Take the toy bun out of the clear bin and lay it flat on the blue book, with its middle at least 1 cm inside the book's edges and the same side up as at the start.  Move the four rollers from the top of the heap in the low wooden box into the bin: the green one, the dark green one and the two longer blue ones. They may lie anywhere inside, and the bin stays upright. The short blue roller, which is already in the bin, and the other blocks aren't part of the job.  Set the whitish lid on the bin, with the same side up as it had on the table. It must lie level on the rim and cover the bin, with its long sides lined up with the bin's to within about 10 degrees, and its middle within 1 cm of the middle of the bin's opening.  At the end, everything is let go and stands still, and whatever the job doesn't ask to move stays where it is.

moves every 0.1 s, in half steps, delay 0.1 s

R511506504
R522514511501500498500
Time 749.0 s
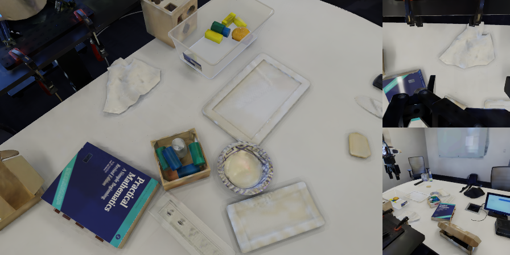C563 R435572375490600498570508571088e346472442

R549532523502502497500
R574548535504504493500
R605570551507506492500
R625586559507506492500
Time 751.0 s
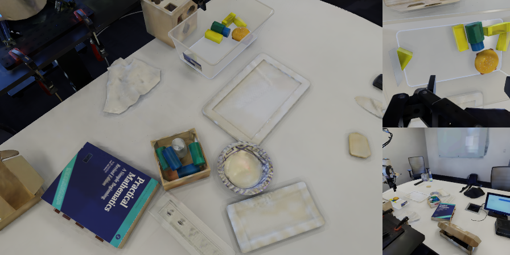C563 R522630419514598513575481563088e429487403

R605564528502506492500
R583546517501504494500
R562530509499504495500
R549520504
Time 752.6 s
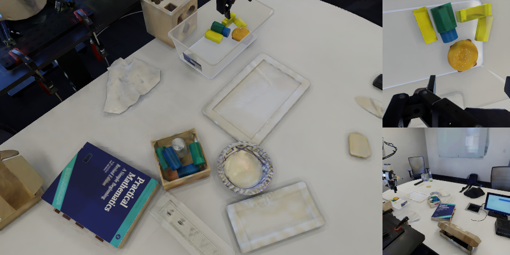C563 R540642426519597515576476560088e443503405

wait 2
R507518504
R515538507498500503500
R525570513
R534596518496500507500
R534606521
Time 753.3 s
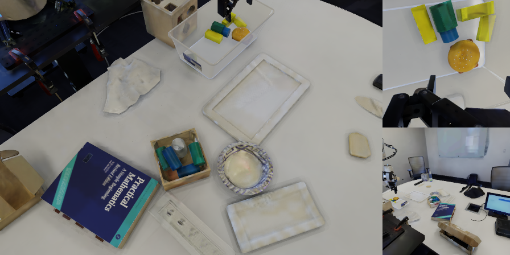C563 R541646426518597514576477560088e445507406

R532608517
R528588512
R522568506
R521550503
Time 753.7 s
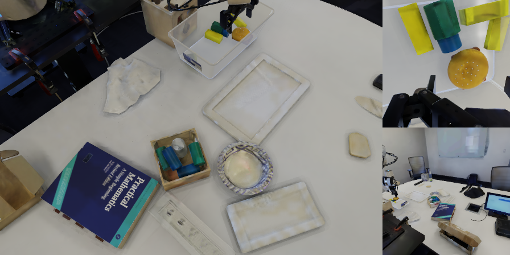C563 R544661429516598513577480561088e451519409

R520538502
R517534503
R514536504
R511536504
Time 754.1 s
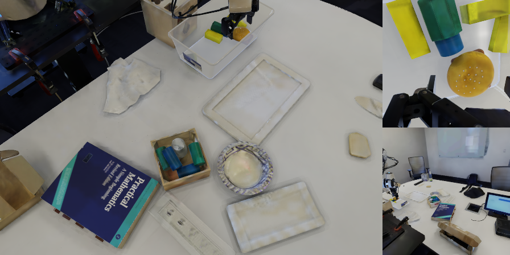C563 R546667430516598513577480561088e453525410

R511536504
R510530503
R511524502
R509514501
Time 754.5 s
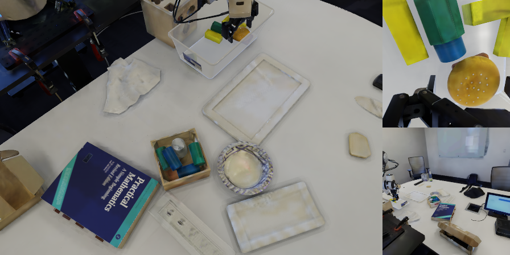C563 R547672430516598513577480561088e454530411

R507506500
R505502499
R505500499
R503500499500500500460
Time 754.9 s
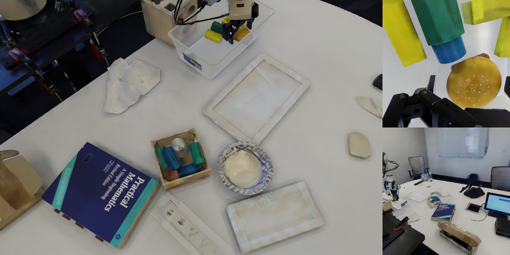C563 R547674430516598513577480561088e454532411

R503500499500500500460
R500502500500500500460
R500502500500500500460
R500502500500500500460
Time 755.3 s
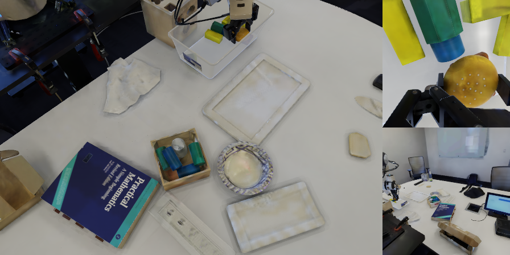C563 R548673430516598513577480561069e454532411

R498502499500500500460
R498502499500500500460
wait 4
R492490498
R483478497
R476462493
R470446491
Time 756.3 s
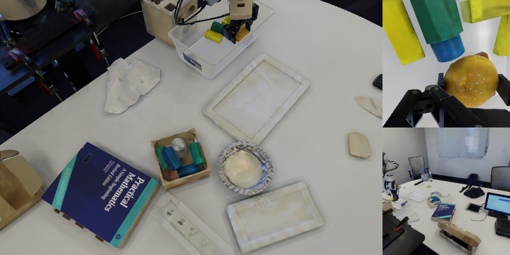C563 R548673430516598512577480561069e454531411

R467422489
R468402488
R464374486
R459354482
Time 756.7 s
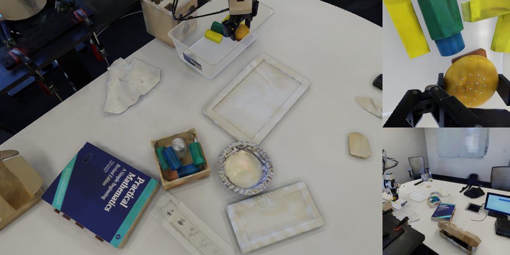C563 R547667429516598512576480561069e452525410

R453358486
R448370490
R446398496506500506490
R451422501506500506490
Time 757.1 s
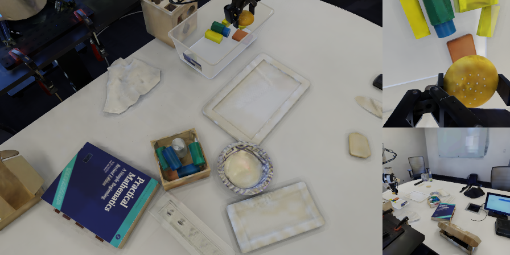C563 R546650426519598511576479561069e448512409

R456446504506498506490
R460458504504498505490
R466470505504498505490
R471474506504498505490
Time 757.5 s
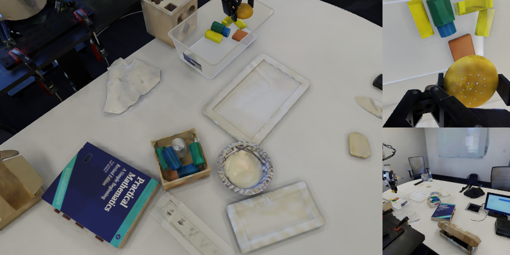C563 R544644425518598511577479560069e445506408

R474476505504498505490
R474476505
R475476506
R475476506
R479478504
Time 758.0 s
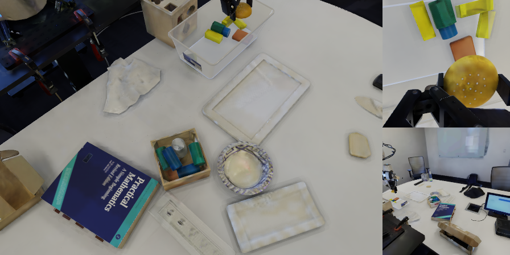C563 R542644425517598512577479560069e444505408

R485482502
R491490499
R496498500
R500504500
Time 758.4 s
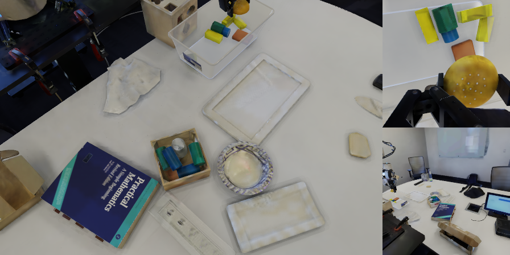C563 R540640426516598513577480561069e442502407

R503506502
R506506501
R506504501
R506504501
R506504501
R506504501
R506504501
R506504501
R499504490
R492504479
R472502450
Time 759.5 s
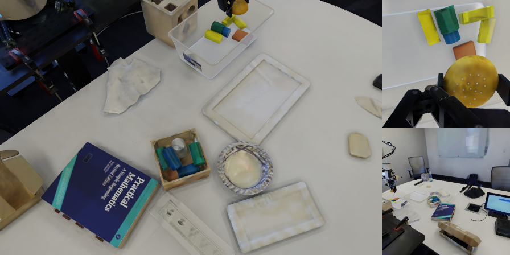C563 R539641426515598513577480561069e442501406

R452500425
R423498391
R403490370
R387482355
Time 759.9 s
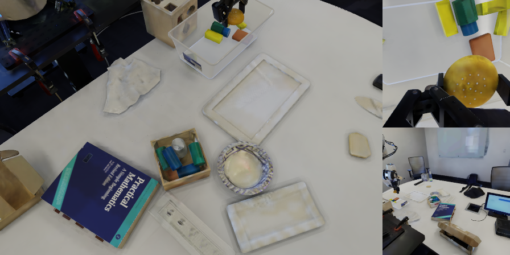C563 R534643414515598513577480561069e440500401

R379476352
R375472355
R376472360
R377474363
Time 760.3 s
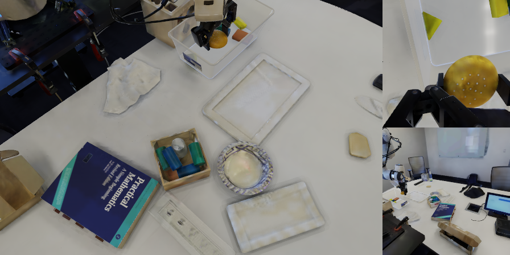C563 R518643390514598514577480560069e432495388

R379476364
R380478365
R383480364
R384480363
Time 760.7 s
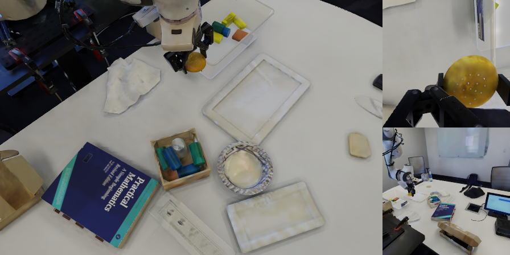C563 R502642367515598514577480560069e421491377

R386480364
R385482365
R386482368
R386482368
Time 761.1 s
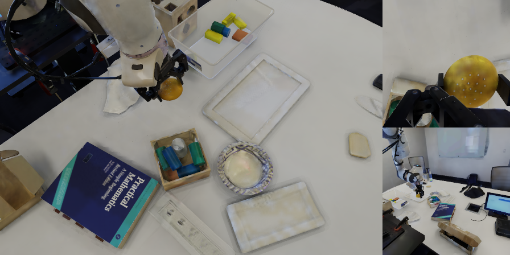C563 R483641341517598513577479560069e407490367

R388482368
R393482363
R397482361
R401486359
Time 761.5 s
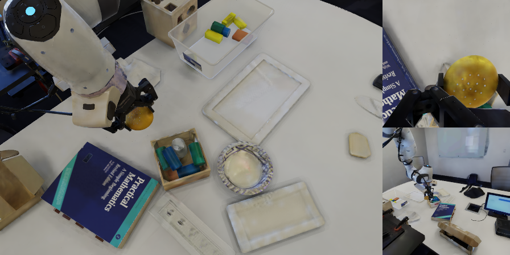C563 R467640322516598512577480560069e398490361

R402494357
R416516375501520503490
R431536393500542507490
R455554424501562510490
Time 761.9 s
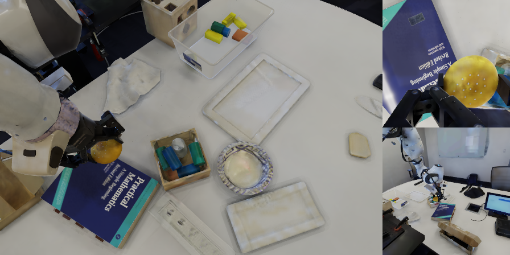C563 R450639298516598510582481554069e390492356

R472560446501574514490
R486562457498580515490
R491562460495584516490
R493562461492586516490
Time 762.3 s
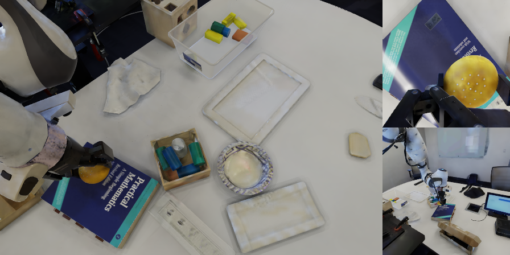C563 R445647293513599508596485524069e394497354

R490560459492586516490
R489552461493580515490
R491544464493572515490
R492538467494554510490
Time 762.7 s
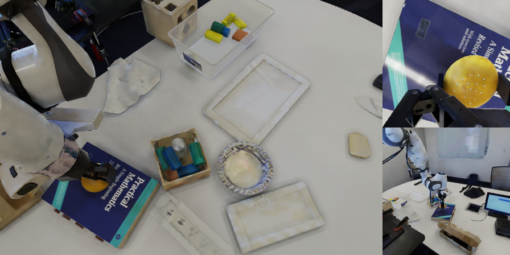C563 R443656290507600503598494480069e404502354

R494536471493536508490
R495536474492522505490
R494538475493514503490
R495534478493510503490
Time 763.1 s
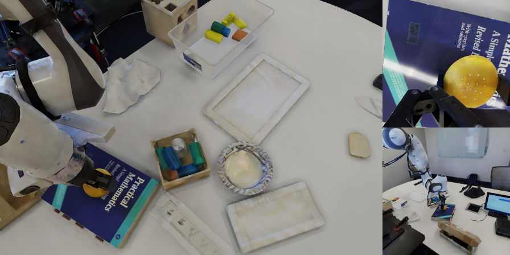C563 R443660288504600502595496468069e408506353

R497528482495506501490
R499516483495506501519
R500508484495504501519
R500502484495504501519
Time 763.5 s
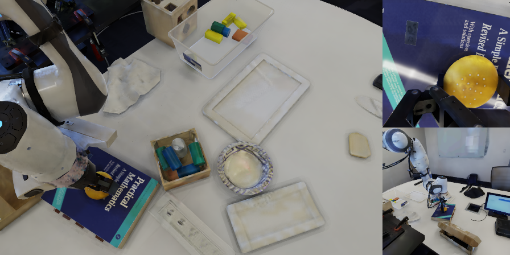C563 R442664288504600501594497467072e409509352

R499504486495504501512
R498504487495504501500
R497504489495504501500
R497504489495504501500
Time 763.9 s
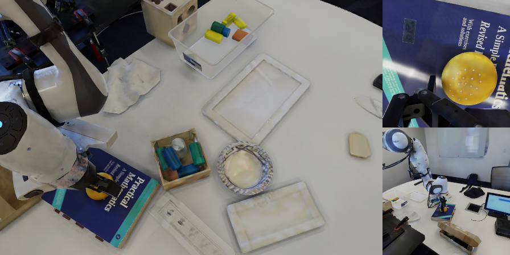C563 R442664287504600501594496466088e409510352

R498502492
hold
hold
hold
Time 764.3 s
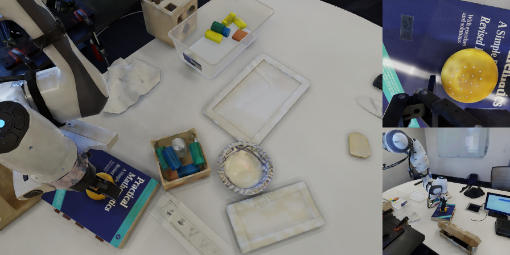C563 R442664286504600499593496465088e410510352

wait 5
R499476502
R498454503
R513412510
R525376520
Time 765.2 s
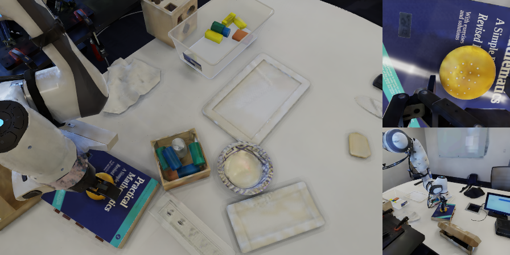C563 R443663284504600497593495465088e410509353

R552378541509520508494
R576394560516542512494
R609428575519558516500
R636458577517564518500
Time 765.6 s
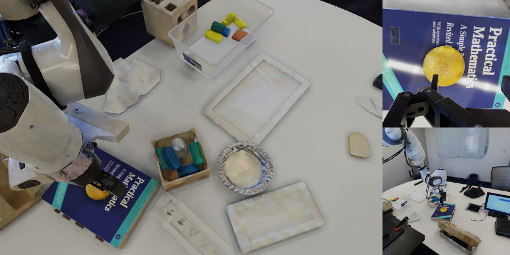C563 R452648286502600499588498453082e413501360

R648478572517566518500
R647490563517566518500
R622498545517558515500
R599504529513550513500
